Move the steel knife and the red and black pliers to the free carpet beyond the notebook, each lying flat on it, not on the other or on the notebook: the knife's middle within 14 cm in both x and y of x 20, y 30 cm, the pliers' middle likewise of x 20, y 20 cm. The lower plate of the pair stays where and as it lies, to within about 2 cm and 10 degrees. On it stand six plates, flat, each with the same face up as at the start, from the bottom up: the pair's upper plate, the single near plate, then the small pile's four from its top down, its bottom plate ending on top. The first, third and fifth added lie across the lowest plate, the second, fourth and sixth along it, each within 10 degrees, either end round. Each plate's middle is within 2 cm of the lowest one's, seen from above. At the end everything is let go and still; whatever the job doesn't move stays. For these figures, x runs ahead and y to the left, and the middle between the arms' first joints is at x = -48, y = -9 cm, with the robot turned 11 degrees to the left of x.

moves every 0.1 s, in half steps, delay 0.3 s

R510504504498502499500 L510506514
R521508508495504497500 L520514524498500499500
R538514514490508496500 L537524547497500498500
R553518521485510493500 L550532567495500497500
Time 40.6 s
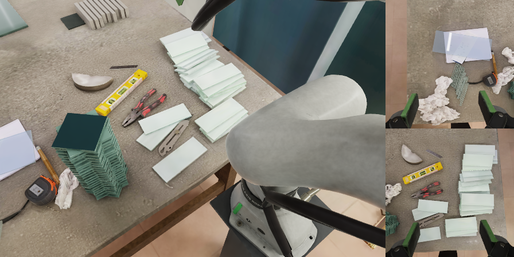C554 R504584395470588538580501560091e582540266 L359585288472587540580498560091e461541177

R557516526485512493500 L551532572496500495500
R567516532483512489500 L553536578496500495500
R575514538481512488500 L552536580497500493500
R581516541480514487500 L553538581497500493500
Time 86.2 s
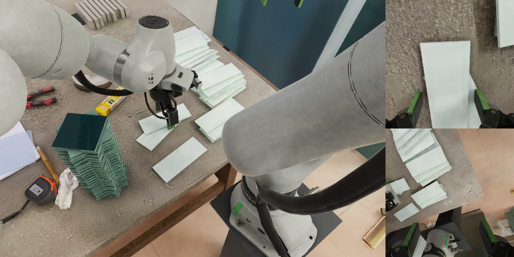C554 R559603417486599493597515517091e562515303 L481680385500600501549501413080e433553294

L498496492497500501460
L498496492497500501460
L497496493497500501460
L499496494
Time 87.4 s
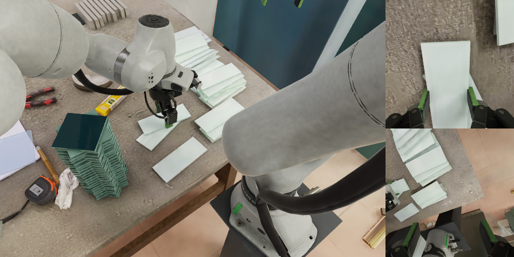C554 R559603417486599493597515517091e562515303 L480679384499600500549500413060e433553294

L499482478499550497490
L496492476499556497490
L496494476499558497490
L497494479500558496490
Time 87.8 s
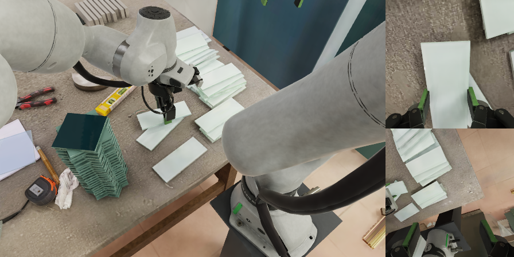C554 R559603417486599493597515517091e562515303 L480674384498600500535501406060e433550292

L498492480500558496490
L500490481500558496490
L500490481500558496490
L500488481500560496490
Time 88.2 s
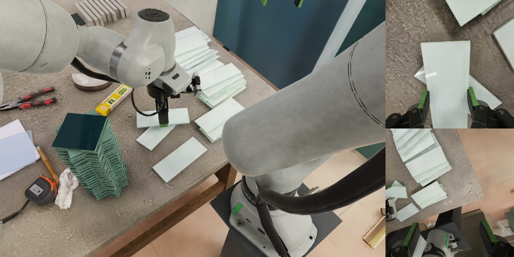C554 R559603417486599493597515517091e562515303 L479675382498600499511500401060e430549292

L500488481502560497490
L499488483502558497490
L500490481502558497490
L499490483501556494490
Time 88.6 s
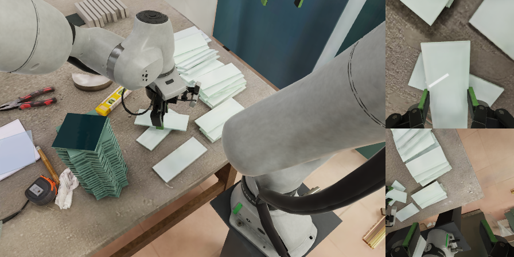C554 R559603417486599493597515517091e562515303 L479675379498600499479499402060e428549292

L501490484501552494490
L501496487501542494490
L502504489503532495490
L504502493503522495490
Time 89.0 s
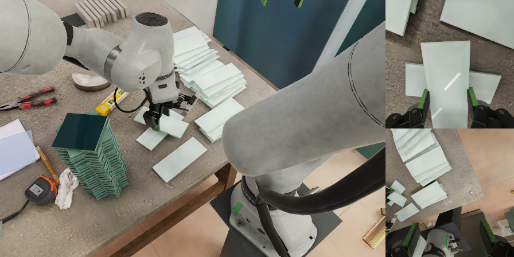C554 R559603417486599493597515517091e562515303 L478675377498600499453498412060e426548292

L508506495503514495490
L508508498503510495490
L509510501503508495490
L508512503503506495490
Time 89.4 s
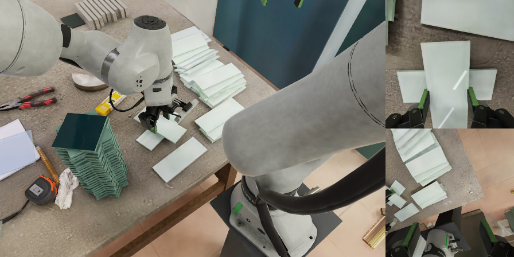C554 R559603417486599493597515517091e562515303 L477676376498600499444498417060e424548292

L510514504501506494490
L510514506503504492490
L509516508503504492490
L509512508504504493490
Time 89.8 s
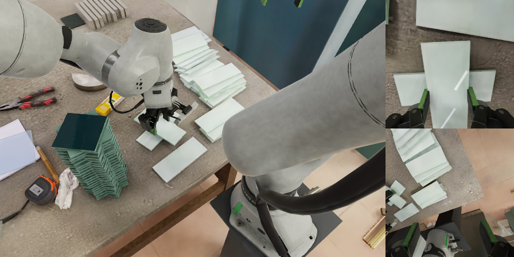C554 R559603417486599493597515517091e562515303 L477677375497600499443497418060e424548292

L507510507503504495490
L506508509503504495490
L506506509503504495490
L506506509503504495490
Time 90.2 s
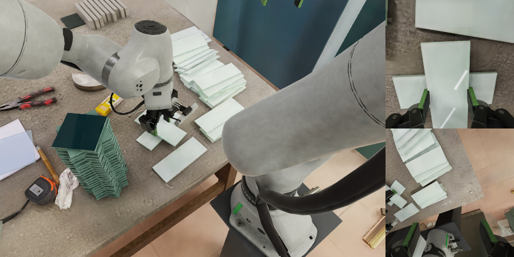C554 R559603417486599493597515517091e562515303 L477678375498600499443498418060e424549292

L506506506501504494490
L503506502
hold
hold
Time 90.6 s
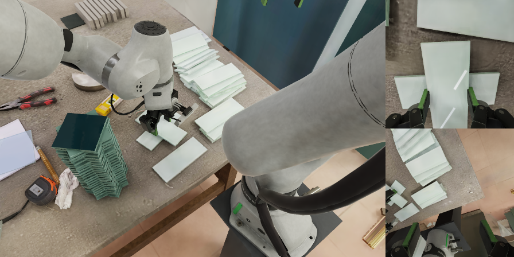C554 R559603417486599493597515517091e562515303 L478678376498600500442499419060e424549292

L506496499
L507496497
L504496498
hold
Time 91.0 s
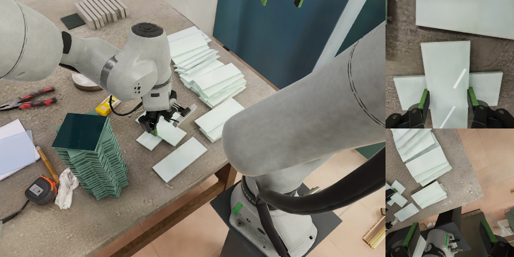C554 R559603417486599493597515517091e562515303 L478679376500600500441500419060e423550293

hold
hold
hold
hold
